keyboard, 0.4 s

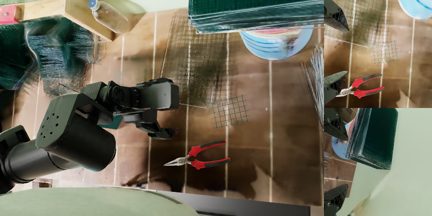R 133 511 204, -19 59 78, 98 2 22, 92. L -246 713 106, 29 96 1, 0 1 -100, 84. Camera 805, -37 92 15, 93 38 0

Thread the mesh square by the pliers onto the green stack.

L> d60 f43 s1 q7 l4
